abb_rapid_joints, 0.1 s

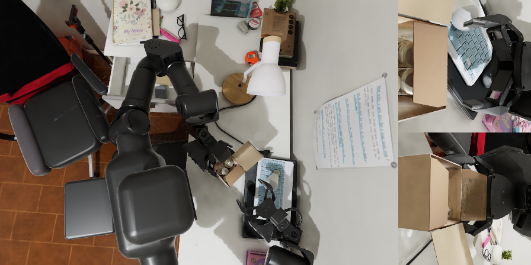R joints -83 -62 103 -111 -64 -9 62, 325 -64 110, -41 85 -33, 90 44 2, 104. L joints 133 116 135 -153 105 53 29, 279 22 93, 36 -72 -60, -90 -44 0, 87. Camera 173 37 916, 5 18 -98, 96 -26 0
T_ROB_R: MoveAbsJ [-83.3,-62.1,102.7,-110.6,-63.9,-8.9,61.9], vmax, fine, tool0;
T_ROB_R: g_MoveTo 103.6;
T_ROB_L: MoveAbsJ [133.3,116.3,135.2,-152.6,104.8,53.3,28.7], vmax, fine, tool0;
T_ROB_L: g_MoveTo 86.6;

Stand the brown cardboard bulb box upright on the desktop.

T_ROB_R: MoveAbsJ [-83.2,-62.1,102.8,-110.7,-63.8,-8.9,61.9], vmax, fine, tool0;
T_ROB_R: g_MoveTo 103.8;
T_ROB_L: g_MoveTo 71.9;
